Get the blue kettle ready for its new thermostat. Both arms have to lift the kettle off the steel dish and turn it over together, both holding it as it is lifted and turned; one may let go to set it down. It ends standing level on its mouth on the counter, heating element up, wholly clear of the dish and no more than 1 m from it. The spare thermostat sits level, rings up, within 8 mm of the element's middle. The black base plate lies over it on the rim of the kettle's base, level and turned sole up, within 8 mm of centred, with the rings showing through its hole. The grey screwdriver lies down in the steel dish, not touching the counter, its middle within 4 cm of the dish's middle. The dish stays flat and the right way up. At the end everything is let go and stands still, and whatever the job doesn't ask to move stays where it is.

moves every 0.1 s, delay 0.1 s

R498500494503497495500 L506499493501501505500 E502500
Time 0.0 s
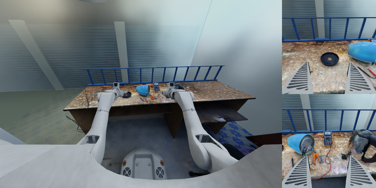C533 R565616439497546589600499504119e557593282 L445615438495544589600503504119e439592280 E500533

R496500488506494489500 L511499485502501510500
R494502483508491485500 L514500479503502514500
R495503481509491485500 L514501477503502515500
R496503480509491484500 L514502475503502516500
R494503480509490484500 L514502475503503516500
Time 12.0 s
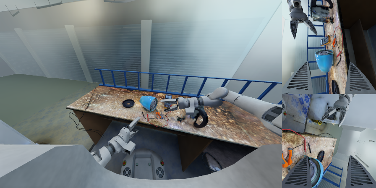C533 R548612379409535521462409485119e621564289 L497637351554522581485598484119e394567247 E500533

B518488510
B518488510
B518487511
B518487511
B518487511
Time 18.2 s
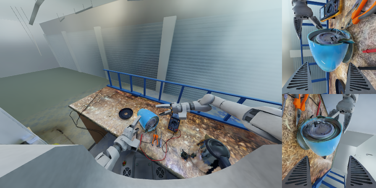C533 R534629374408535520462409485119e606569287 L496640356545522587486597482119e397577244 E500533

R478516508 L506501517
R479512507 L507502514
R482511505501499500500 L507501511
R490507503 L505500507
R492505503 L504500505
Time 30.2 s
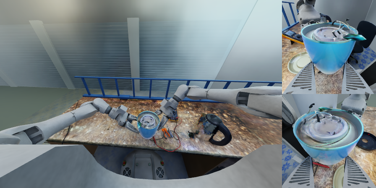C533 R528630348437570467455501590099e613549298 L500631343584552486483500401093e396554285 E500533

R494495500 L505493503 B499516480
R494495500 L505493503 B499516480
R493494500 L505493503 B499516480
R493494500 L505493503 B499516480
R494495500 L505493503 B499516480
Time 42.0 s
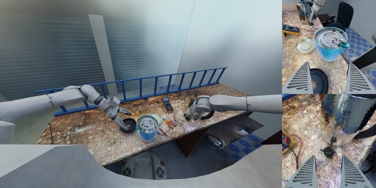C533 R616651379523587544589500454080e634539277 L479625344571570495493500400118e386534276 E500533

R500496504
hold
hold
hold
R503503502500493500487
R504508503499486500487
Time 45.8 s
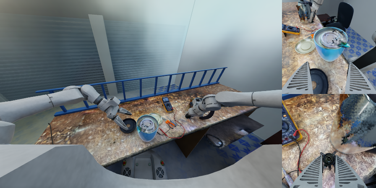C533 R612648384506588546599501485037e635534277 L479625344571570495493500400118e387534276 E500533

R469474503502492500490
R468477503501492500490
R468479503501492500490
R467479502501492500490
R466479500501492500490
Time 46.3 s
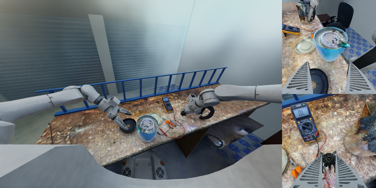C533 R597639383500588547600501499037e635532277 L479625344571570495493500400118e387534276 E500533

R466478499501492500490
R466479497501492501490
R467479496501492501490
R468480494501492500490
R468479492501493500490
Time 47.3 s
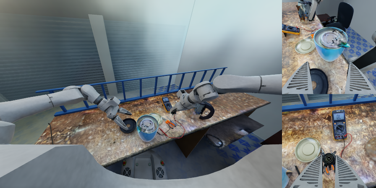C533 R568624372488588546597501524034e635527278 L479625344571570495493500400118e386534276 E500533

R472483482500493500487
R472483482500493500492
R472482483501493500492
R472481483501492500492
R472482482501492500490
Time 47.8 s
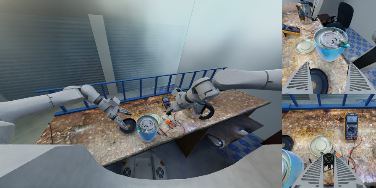C533 R555617362482588544593501536030e635524280 L479625344571570495493500400118e386534276 E500533

R471483483501492500490
R470484483501492501490
R469486484501492500490e496482513
R469488484500492500490e494479517
R467489487501492500490
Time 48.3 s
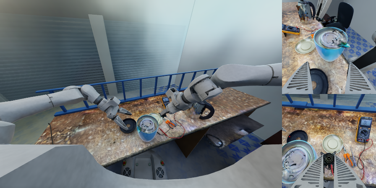C533 R540611352476588541587501549030e632519285 L479625344571570495493500400118e386534276 E500533

R466493486501492500490
R465496486501491500490
R465499486500491500490
R464501485500491501490
R464502485500492501490
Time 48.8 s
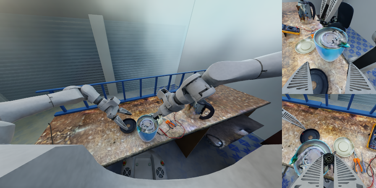C533 R526610345471588538580501560030e627514295 L479625344571570495493500400118e386534276 E500533

R477501491500495501490e488488517
R482506493500496500490e488491515
R482508494501495500490
R481509495501495500490
R488504498
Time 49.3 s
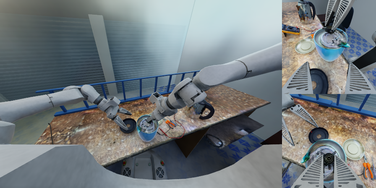C533 R516615340468588534574501567030e621511303 L479625344571570495493500400118e386534276 E500533

R493506501
R496508503e496498505
R497509502e495498505
R497506503
R497505503
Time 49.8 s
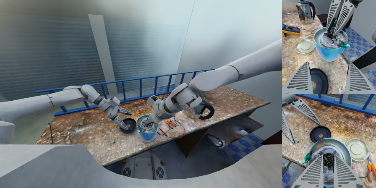C533 R514618340467588535574501568030e619512305 L479625344571570495493500400118e386534276 E500533

R498506501
R499506501
R499506501
R500507500e497496503
R502507498e497495502
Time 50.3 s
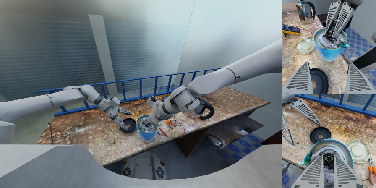C533 R513620341466587536574500568030e618512306 L479625344571570495493500400118e386534276 E500533

R503505497
R503505498
R503505498
R503505498
R503505497
R503505497
R503505497
R503503497499500499524 L500501498
R503502497499500499524 L500502496499500501500
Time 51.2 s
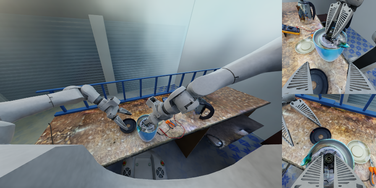C533 R513620341467587536574500568035e618510307 L479625344571570495493500400118e386534276 E500533

R501488500499499500517 L500502493498501501500
R499474502 L499503492
R491468513500496499479 L498503490497501500500
R484470521499492498479 L498504488497501500500
R480481528499489497491 L499504488497502500500
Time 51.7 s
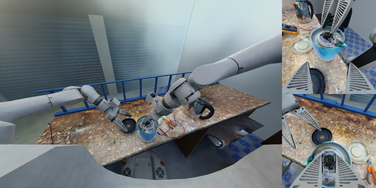C533 R511611343466589531570502572027e615505308 L478626340570571492492498400118e386534276 E500533

R479491530499489496500 L499504488497502500500
R479500529499489496500 L499503488497502500500
R478504527498488497500 L499504488497502501500
R479510527499488497500 L499504488
R479514526499489497500 L499504488498501501500
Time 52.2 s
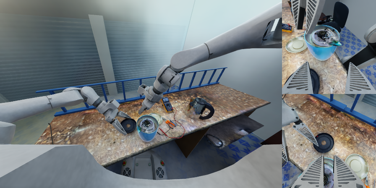C533 R501611358466591522554500584029e601500317 L478627335570571488489494401118e386534275 E500533

R480521521498490497500 L498504488497501500500
R482525519498491497500 L499504488497501500500
R484528516499492498500 L499504488497502500500
R484529514499493498500e477527513 L499503487497502500500
R485530513499494498500e477529512 L499504488497502500500
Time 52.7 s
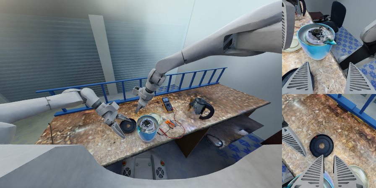C533 R493622368467593515541499591029e587507324 L478628330569570483487490401118e386533275 E500533

R485532512498494498500 L499504488497501501500
R485531512498493499500 L499503488498501501500
R486531512498493499500 L498504487498502501500
R491521507499496499500 L499503492
R490517507500497499500 L499503493498501500500
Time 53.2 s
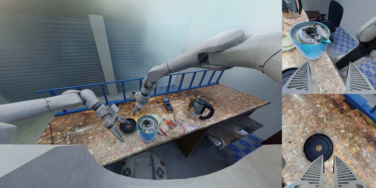C533 R487637374469595510531501595029e575519328 L477629325568570480484487402118e386533274 E500533

R491518509500496499500 L499503492
R491520509499496499500 L499503492498501500500
R493512505 L500501494
R493510504500498500500 L500501495
R494510505 L500501495
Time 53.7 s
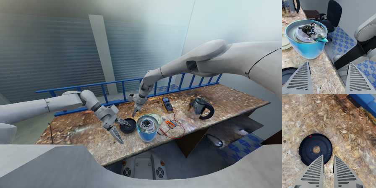C533 R485643377470595508527501596029e569524328 L477630323568570478484485402118e386533274 E500533

R495510504500498500500 L500501495498501500500
R495508503 L501501496
R495507504500498500500e494512500 L501501497
R496506503 L500502498
R495505501499499500500 L500502497
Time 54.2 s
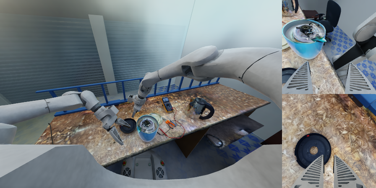C533 R484647379470595507525501597029e565528328 L477630321568570477483484403118e386533274 E500533

R495505502 L500502497
R496504503500498500500 L500501497
R498503501 L500501498
R498502501
R498501501
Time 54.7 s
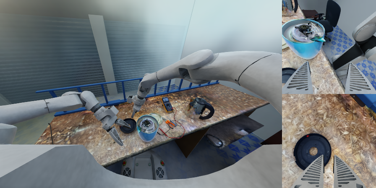C533 R482648380470595506523501597029e564530327 L477630320568570476483484403118e385533273 E500533

hold
hold
R500505501501505501500
R500510501501511502500
R497515498500512502500
R497519498499510501500
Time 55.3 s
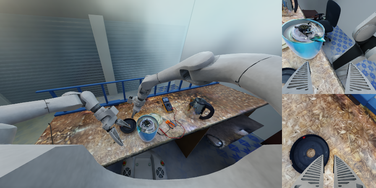C533 R483653381470595512535499594029e565534327 L477630320568570476483484403118e385533273 E500533

R495518497499508502500
R494514498499504502500
R493510499
R493507501
R495507501
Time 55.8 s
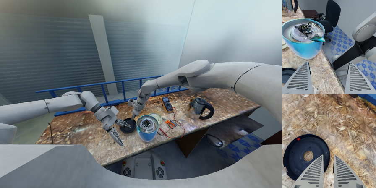C533 R481658381469594512540501592029e564539326 L477630320568570476483484403118e385533273 E500533

R496506501
R497506501
R497506501501501500500
R498507501
R497504499500500500471
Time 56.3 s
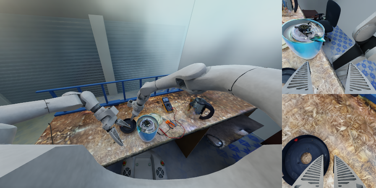C533 R481662381470594513540500592029e562541325 L477630320568570476483484403118e385533273 E500533

R497501499499500500471
R499501500499500500486
R501502500500500500486
R503502500500500499487
R503502500
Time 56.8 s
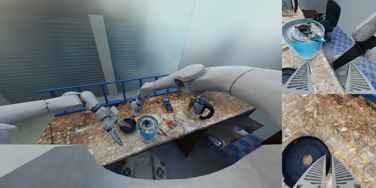C533 R479661381469594513540501592014e561542325 L477630320568570476483484403118e385533273 E500533

R502502500
R502502499
R502501499
R502501500
R502501500
R502501500
R502501500
R502501500
R502488500
R502474500500500500490
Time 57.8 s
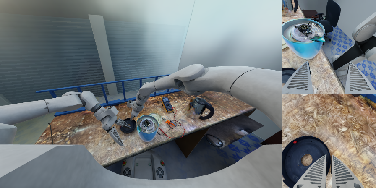C533 R480661381470595513540500592014e562540325 L477630320568570476483484403118e385533273 E500533

R501463503498502503490
R501458506497503506489
R501467506498503505492
R502467507496504508493
R504463507493505511493
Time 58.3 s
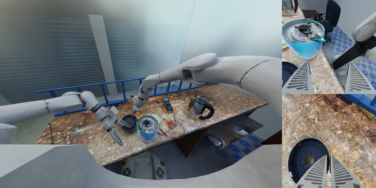C533 R483647381465593509543507590008e569533327 L477630320568570476483484403118e385533273 E500533

R504468509494505509493e520497499
R504469511493506511493e521502498
R511472509490508514493
R517471514489510516493
R513468515489510517493
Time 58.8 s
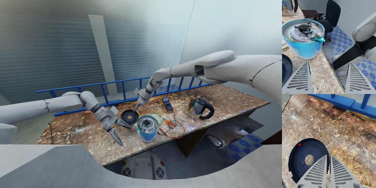C533 R488633385448585499549531582008e580532326 L477630320568570476483484403118e385533273 E500533

R512468514490510517493
R511468513490509517493
R512468512489509517493 L503490508500498496460
R512468510489509517493 L507480516501497491460
R514469506489509516493 L509470527503495486476
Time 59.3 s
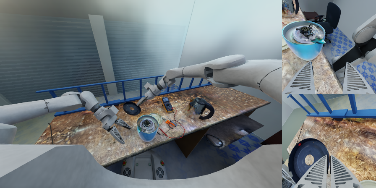C533 R496618389425565493547561564008e589536323 L479625324574564479485486402075e386534273 E500533

R514470504489509516493 L512463532504493484500
R514469502489509517493 L513461534504493483500
R514469500489509517493 L513461534504493482500
R515469497489508516500 L513460533503493482500
R516468496488508516500e518514488 L514460533503493482500
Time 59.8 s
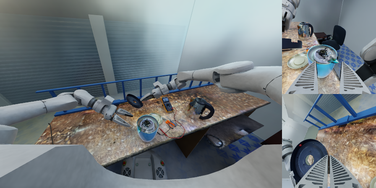C533 R503606387411544493537581545002e596540319 L485608338591542492494494400075e386536274 E500533

R516467494488508517500e521515485 L514460534504494482500
R519474489488508516499 L514460533504494482500
R517471486488508517499 L514458533504494482500
R517467486489508517499 L514459532504493482500
R518468485489508517499 L515459533504493482500
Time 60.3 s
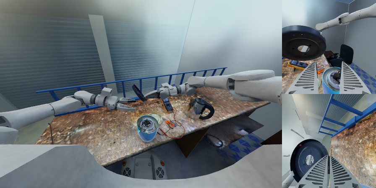C533 R510592381402517499517596522002e607545311 L492588355599512505505500400075e389543278 E500533

R519468484489507517499 L515459533504494482500
R517473486490506514499 L513462530503495483500
R514475489492506513499e519510476 L511468525503495486500
R511477491493505511499e516509478 L509473521503496488500
R508489493495503507499 L506482513502498492500
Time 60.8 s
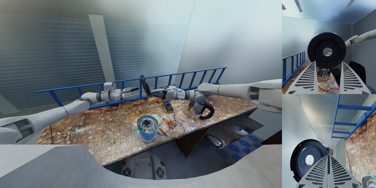C533 R517580373400495508496600505002e619548300 L497571369598485514515503401075e395552283 E500533

R511482491494504509499 L508475519502497489500
R515469488491507515499 L511462528504494484500
R512480493494505510499 L509472520503496489500
R506495499498502503499 L504489506502499496500
R501497503 L499496502
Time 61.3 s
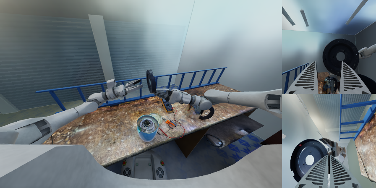C533 R521574368402484514483598495002e625550292 L501562376594470518520503402075e400558287 E500533

R501496503 L499496501
R501496503 L499496501
R501496503 L500497501
R501497503 L500498500
R501498502
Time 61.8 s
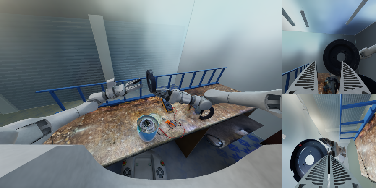C533 R522573369402483514483598495002e625550291 L501561377593469518521504402075e400558288 E500533

R500498501
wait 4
L507496501501500498500
L514492501502500496500
L518490502501500495500
L518492503501500496500
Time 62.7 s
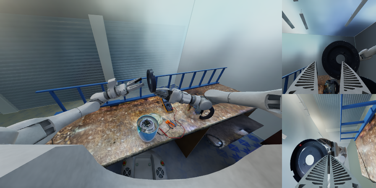C533 R522573369403483514482598495002e625549291 L505558377592465518521505402075e402560289 E500533

L516494502
L510497502
L508498502
L509500502
L510500502
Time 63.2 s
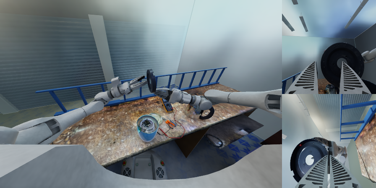C533 R522573369403483514482598495002e625549291 L509555377591463517521506402075e404561291 E500533

L509500502499500499500
L508500502
L508500501
L508500502
L506501501
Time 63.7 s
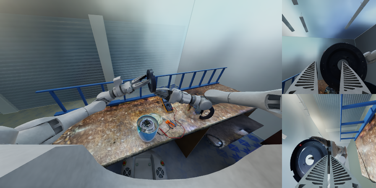C533 R522573369403483515482598495002e625549291 L513553378591462517521506402075e405562291 E500533

L504502501500500500494
L503503501500500501494
L502503501499500501488
L501503501499500500488
L501503502499500500488
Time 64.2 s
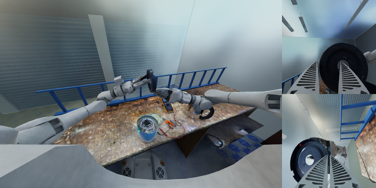C533 R521573369403483515482598495002e625549291 L513553378591462517521506402060e405562292 E500533

L501503501499500500488
L501502499500501500488
L501501499500501500488
L501501498500501500488
L501501498500500500494
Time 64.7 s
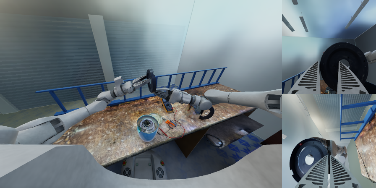C533 R521573369402483514482598495002e625549291 L513554379591462517521506402057e406562292 E500533

L501501499500500500494
L501501498500501500494
L501501498500501500504
L501501498
L501501499
L501501498
L501501498
L501501498
L501501499
R500500501500500500532 L501501499
R500500501500500500532 L501501498
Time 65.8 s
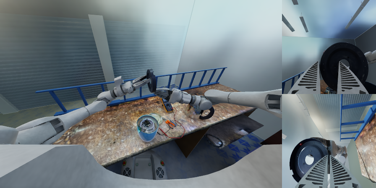C533 R521573369402483514482598495011e625549291 L513554378591462517521506402057e406562292 E500533

R512502499500500500522
R524504496
R530513493501499496493 L500508498499500506500
R532519494501499493493 L501515494499501513500
R529525498503498489500 L499519493500502517500
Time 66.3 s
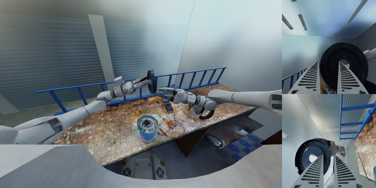C533 R534577367402488513488599498024e626549291 L514558376595472515518507402057e402558291 E500533

R525529500505498485500 L498520493500502518500
R520531502507497482500e500498503 L498520493500501518500
R519533503508497481500e500498503 L499520492500501519500
R520538501506497481500 L499520492500501519500
R520538501506497481500 L498520493500501519500
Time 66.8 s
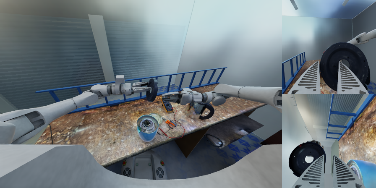C533 R544593369402517508518598511024e626546291 L514569370599504512512510401057e395546288 E500533

R520532505508497481500 L498520493499502518500
R520533504508497481500 L498519493500502518500
R519533504508497481500 L499519493500502518500
R519533503508497481500 L499518493500501518500
R520532503508497481500 L499518493500501519500
